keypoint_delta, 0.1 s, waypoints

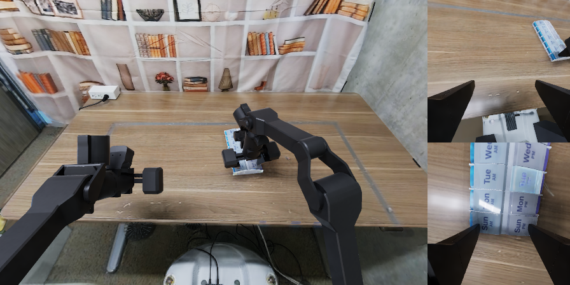R 118 590 461, 1 99 16, 98 -4 19, 69. L -203 483 332, 22 74 63, 97 -19 -13, 86. Camera 632, -1 72 70, 100 1 0

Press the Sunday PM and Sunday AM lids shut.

R499513497501502499509498501 L499500500501500500501501500
